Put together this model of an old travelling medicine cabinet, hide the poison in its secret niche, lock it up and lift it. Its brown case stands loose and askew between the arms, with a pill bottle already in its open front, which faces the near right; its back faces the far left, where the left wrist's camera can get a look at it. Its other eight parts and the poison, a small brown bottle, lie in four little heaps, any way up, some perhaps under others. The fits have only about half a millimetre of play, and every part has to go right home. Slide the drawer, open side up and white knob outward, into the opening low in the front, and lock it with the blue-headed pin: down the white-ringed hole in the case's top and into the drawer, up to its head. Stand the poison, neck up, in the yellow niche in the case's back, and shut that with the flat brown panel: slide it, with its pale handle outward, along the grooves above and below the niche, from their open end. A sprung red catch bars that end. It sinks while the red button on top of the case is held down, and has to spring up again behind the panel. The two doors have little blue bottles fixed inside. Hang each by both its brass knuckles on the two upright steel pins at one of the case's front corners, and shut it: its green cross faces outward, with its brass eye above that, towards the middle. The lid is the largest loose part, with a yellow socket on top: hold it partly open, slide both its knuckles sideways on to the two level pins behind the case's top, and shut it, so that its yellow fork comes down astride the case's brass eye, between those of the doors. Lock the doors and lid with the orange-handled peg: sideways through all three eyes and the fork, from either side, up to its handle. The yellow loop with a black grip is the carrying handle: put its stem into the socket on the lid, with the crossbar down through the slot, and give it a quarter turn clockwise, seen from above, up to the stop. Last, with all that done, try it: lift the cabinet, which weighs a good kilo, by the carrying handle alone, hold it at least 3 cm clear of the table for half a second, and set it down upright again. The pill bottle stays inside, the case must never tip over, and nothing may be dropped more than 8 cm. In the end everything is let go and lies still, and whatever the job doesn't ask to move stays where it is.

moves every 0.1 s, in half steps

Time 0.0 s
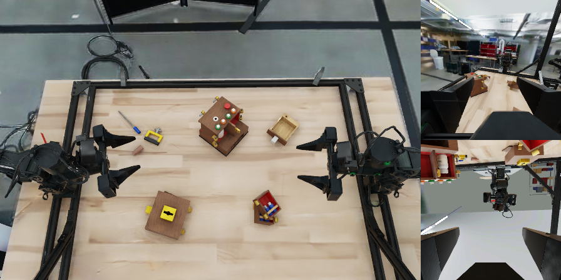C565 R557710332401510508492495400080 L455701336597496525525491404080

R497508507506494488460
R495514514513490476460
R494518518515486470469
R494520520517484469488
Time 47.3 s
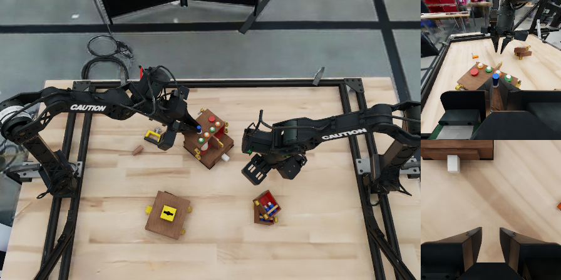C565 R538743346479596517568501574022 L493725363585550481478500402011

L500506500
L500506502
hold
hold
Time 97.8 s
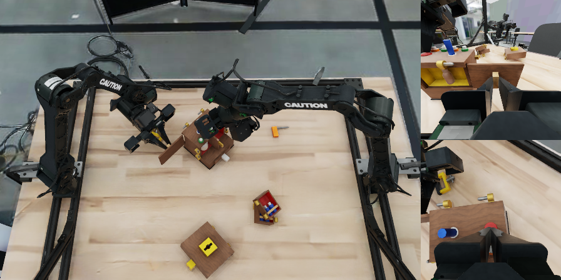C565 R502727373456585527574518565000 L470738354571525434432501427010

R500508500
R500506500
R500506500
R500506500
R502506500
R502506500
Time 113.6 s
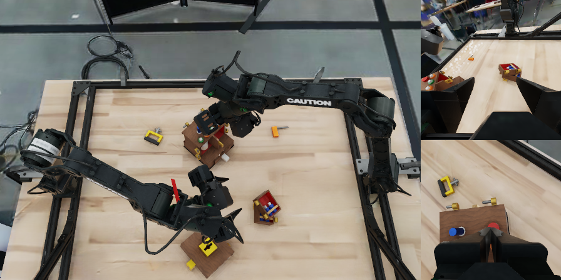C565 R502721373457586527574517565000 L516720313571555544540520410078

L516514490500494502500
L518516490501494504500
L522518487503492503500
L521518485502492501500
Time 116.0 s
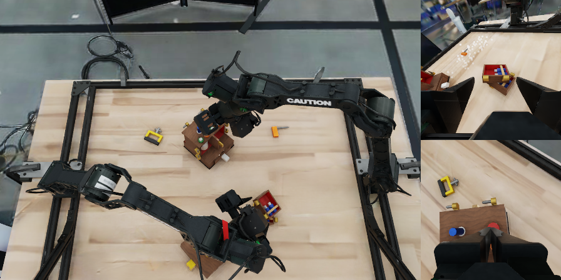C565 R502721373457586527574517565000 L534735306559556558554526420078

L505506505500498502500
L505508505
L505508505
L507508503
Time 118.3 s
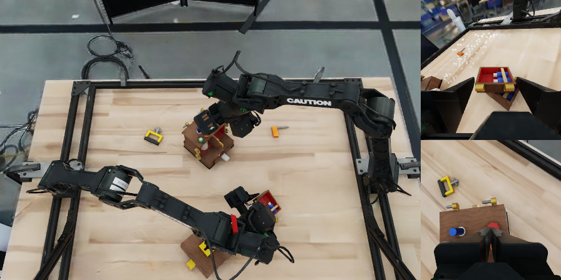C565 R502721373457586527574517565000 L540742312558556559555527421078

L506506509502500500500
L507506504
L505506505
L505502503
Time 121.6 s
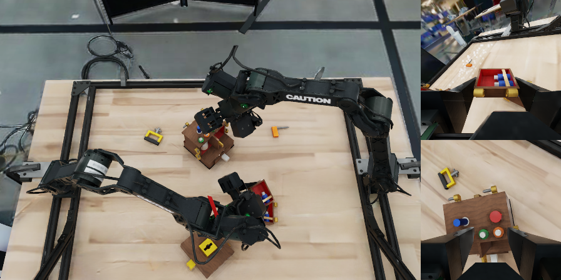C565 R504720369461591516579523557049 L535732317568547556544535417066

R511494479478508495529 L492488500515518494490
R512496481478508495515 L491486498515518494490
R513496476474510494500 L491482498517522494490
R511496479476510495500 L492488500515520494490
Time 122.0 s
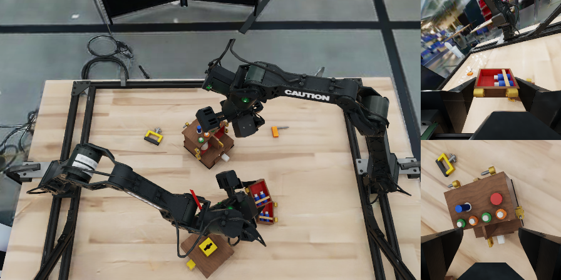C565 R507719365466594503583529547070 L533729317578538550533542416066

R511494479476510495500 L492486500517520494490
R513496476472510494500 L490486500517520494490
R512496481476508495500 L490486500516518496490
R510496481476508495500 L491484498515520494490
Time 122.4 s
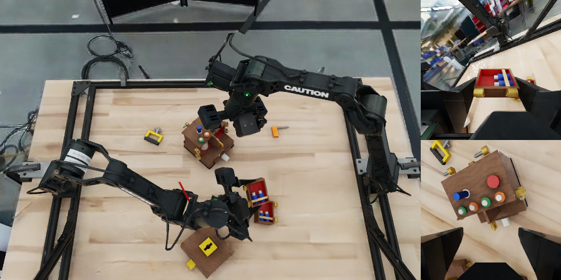C565 R509718361469594490587533536070 L532726317585531542523550416066

R511494477474510494500 L489486498517522494490
R511494477476510495500 L492486500517518494490
R511496479476510495500 L491486498517520494490
R513496476474510494500 L489486498517522494490
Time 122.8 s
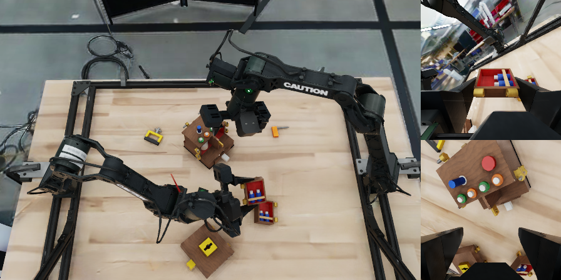C565 R512717356471593476591535525070 L530723317592523532513558420066

R512494481478508495500 L489486498516520496490
R512496481478508493500 L491486498516520496490
R513496476474510494500 L489484496517522494490
R511494479476510495500 L491486498517518494490
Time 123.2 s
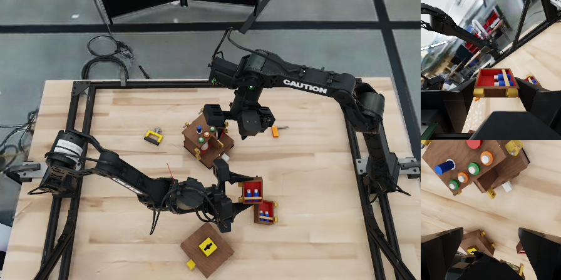C565 R514716352473589462593533512070 L528720317596517520503567425066

R513496478476510493500 L491486498517520494490
R513494476474510494500 L489486498517522494490
R511494479476508495500 L489488498515520494490
R511496479476510493500 L489486498517518494490
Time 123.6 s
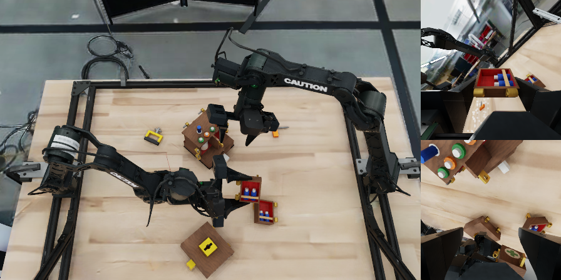C565 R516715347474582450595531501070 L527718316599512508496574433066

R513494476474510494500 L489486498519522495490
R511494479476508495500 L491486498515520494490
R512494481476508495500 L491486498517520494490
R513494476473510492500 L487486497517520494490
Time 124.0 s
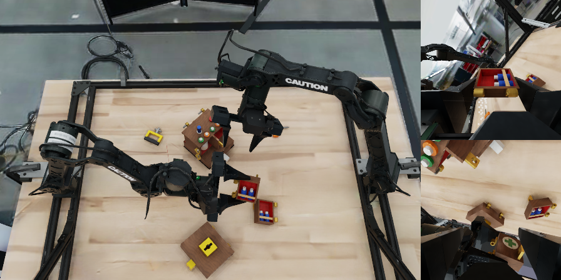C565 R519714343473574438596526490070 L525715316600508494490581442066

R511494479476510493500 L490486500516518496490
R511494479476510495500 L491488498516518496490
R513494476474510494500 L489488496517520494490
R511496479478508495500 L491490498513518495490
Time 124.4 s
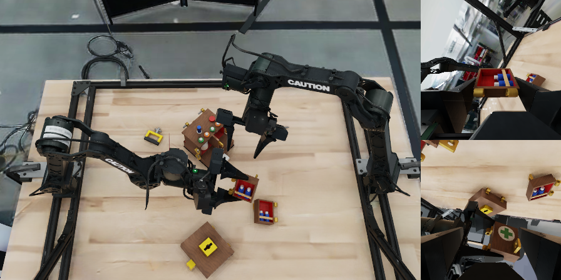C565 R521713338471564429596519479070 L523712316598506481486587453067

R511494479476510493500 L495494497508510498490
R511494479474512494500 L500496498
R510494481476510495500
R510494481478508495500
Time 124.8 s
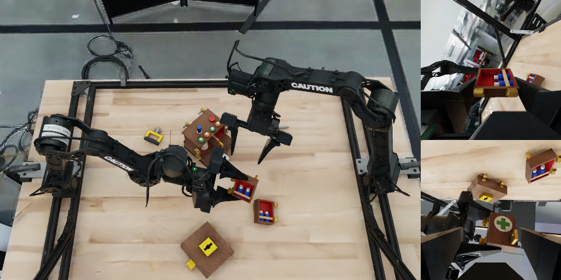C565 R523711334468553421595511469070 L523712315597506479484588454067

R510494479478508495500
R510496479478508495500
R506496488485506497500
R506498488487504497500
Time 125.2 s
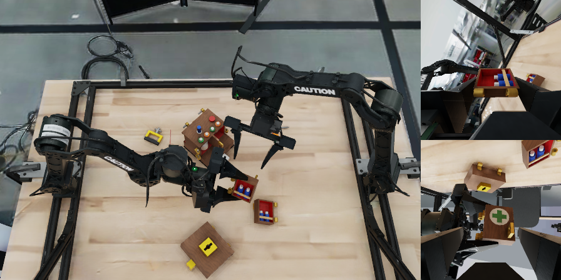C565 R525711331466544417593504464070 L523712315597506479484588454067

R507496486487506497500
R507496486485506495500
R506496488485506497500
R506496488487506497500
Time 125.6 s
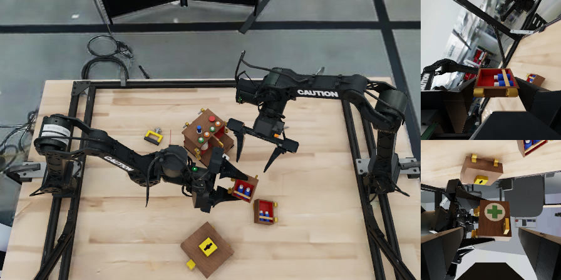C565 R527710328463536414592498460070 L523712315597506479485588454067

R504498491491502498500
R499500494
R498500492498500500500
R498502490
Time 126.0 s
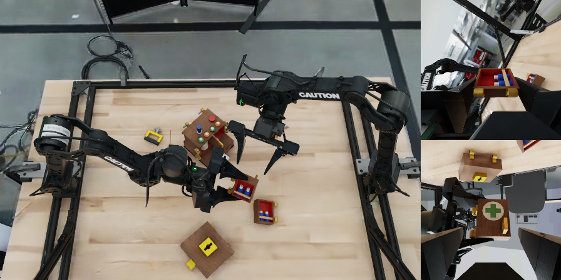C565 R527710327463534414591496459070 L523712315598506479485588454067

R498502490498502499500
R498500492
R498502492496502499500
R496500493
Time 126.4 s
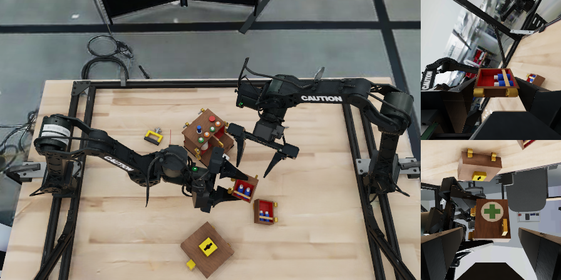C565 R526710325462532413591495458070 L523712315598506479485588454067

R498502492
R498500492498502500500
R498502492
R498500490496502499500
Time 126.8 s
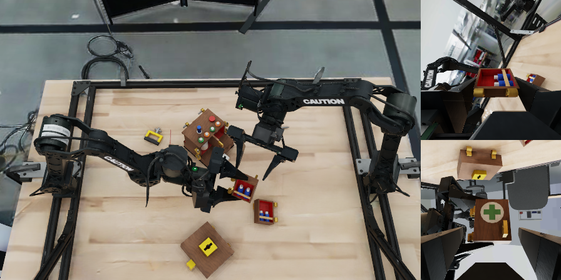C565 R526711323461531413590494457070 L523712315598506479485588454067

R498502492
R499502496
hold
hold
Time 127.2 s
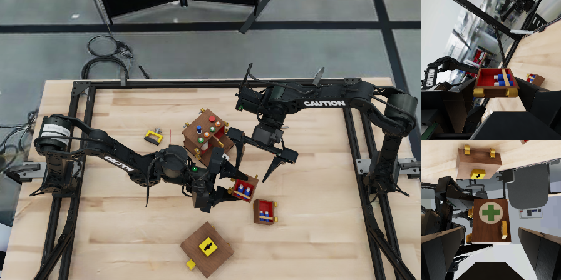C565 R526711323461530413590493457070 L523712315597506479485588454067

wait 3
R495504487
R491508478500502502500
R491508479
R492506483
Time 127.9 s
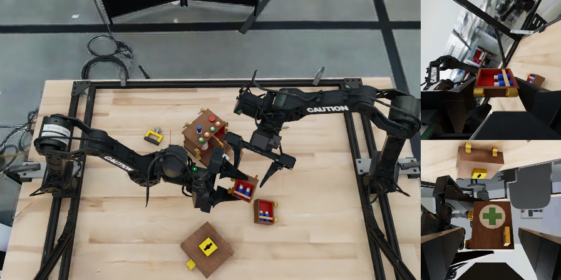C565 R524712319459530414590494456070 L523712315597506479485588454067

R493504487
R495506487
R496504491
R498502492
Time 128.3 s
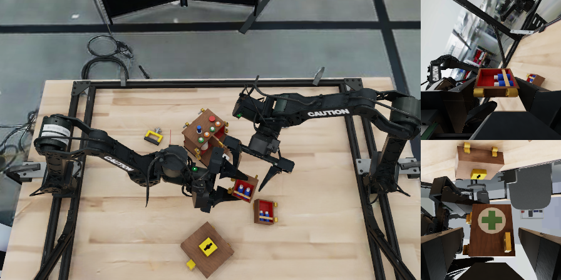C565 R523713317459530414590494456070 L523712315597506479485588454067

R498502492
R496502493
R496504493
R497502495
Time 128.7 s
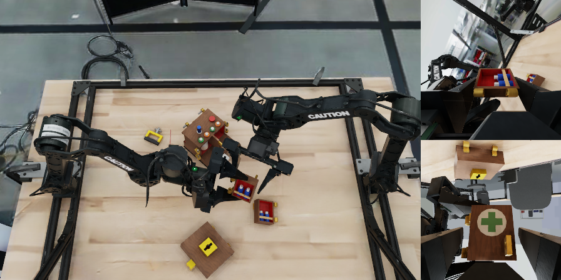C565 R522713316459530414590494456070 L523712315597506479485588454067

R499502496
R500500498499500502460
R500500500498500500460
R500500500500500500460
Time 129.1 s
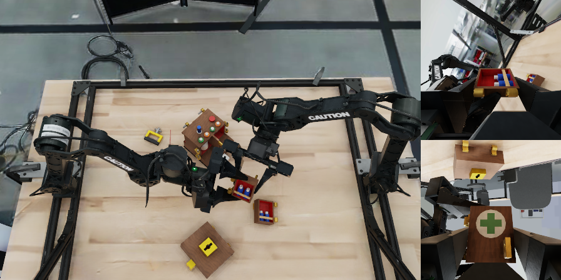C565 R522713315459530413590494456053 L523712315597506479485588454067

R498498500500500502460
R500500500500500500460
R500498500500502500460
R500500500
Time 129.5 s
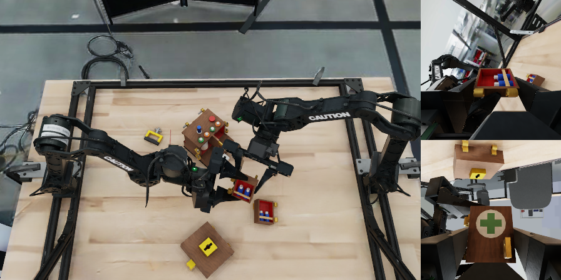C565 R522713315459529414590494456053 L523712315597506478484588454067

hold
hold
hold
hold
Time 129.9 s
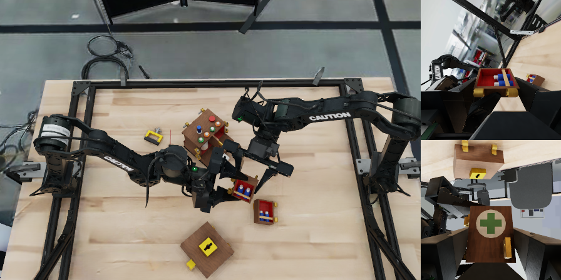C565 R522713315459529414589494456053 L523711315597506478484588454067

L498502499500500500514
L498502499500500500512
L500502500500500500510
hold
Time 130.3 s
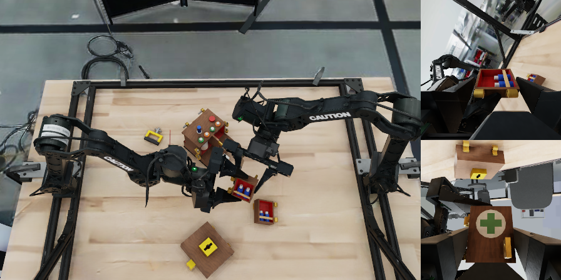C565 R522713315459530414589494455053 L523711315598506479485588454077

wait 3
L488502503
L477500505
L471500507
L471498507
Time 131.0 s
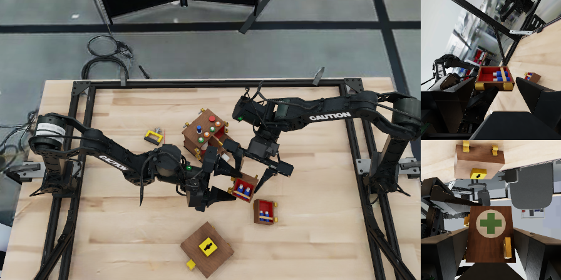C565 R522713315459530414589494455053 L518712316598506479485588454077

L480500503
L482498504500496500500
L478502509499494502500
L472504513499492502500
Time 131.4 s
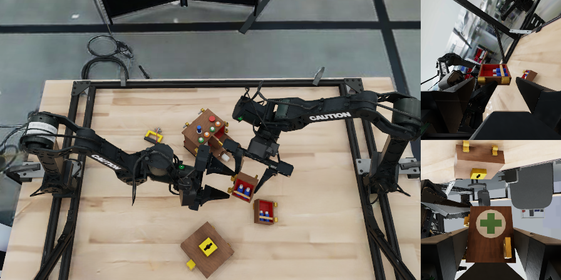C565 R522713315459530414589494455053 L514712318598506481485588454077

L473502515498492500500
L472502513500494500500
L481500508
L487504513499486502500
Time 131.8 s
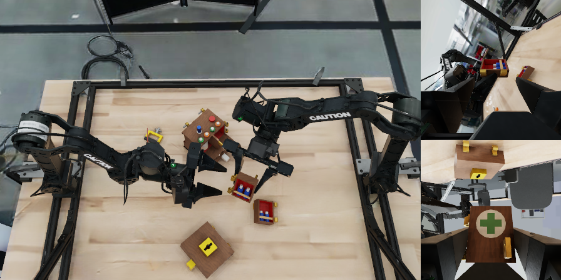C565 R522713315459530414589494455053 L509712320599507486487588454077

L489510523499474502500
L489512523499474502500
R504496509501508496490 L491510525499472504500
R510494518503516493490 L494512526497470505500
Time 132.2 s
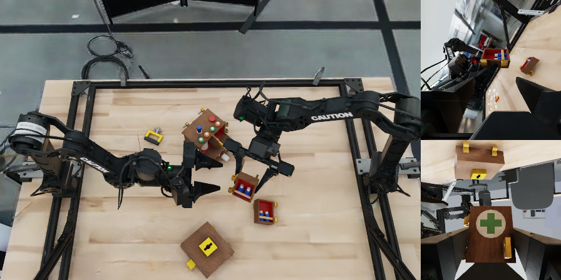C565 R523713316457531415588493453053 L508714325599509504494588452077

R512494518503516495490 L495510522499476502500
R511496520503520493490 L495510524499478502500
R511496522504524493490 L495512522499476504500
R512494524504524493490 L495512522497474505500
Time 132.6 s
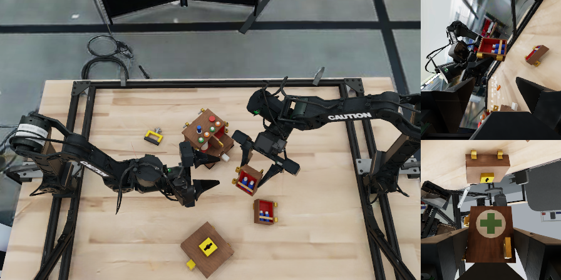C565 R525712320446535423579490440053 L506716329597511521500588452077

R513496528504524491490 L496512526497472503500
R511496528504526493490 L493512524499472502500
R508498527504526493490 L493510522499474504500
R508502527504526491490 L493510524499474504500
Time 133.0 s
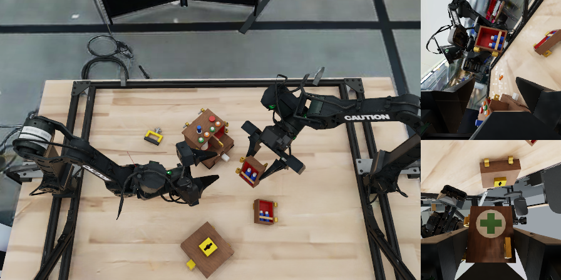C565 R527711326436541435567489427053 L505718334591514539507588453077

R507502529504526491490 L495512524499472504500
R506502525504524493490 L495510522499474502500
R504502526504524493490 L493510522499474502500
R501504529504526491490 L493512522499474502500
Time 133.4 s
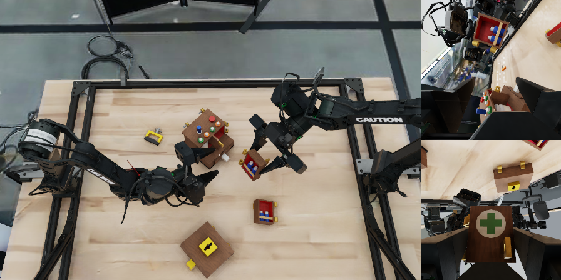C565 R529712331429547448554488416053 L504720339582516555513588455077

R500506527503524493490 L495512522499476502500
R501508529504524493490 L495510522499474502500
R499508529504524493490 L495510522499474504500
R496508528504524493490 L493510522499474504500
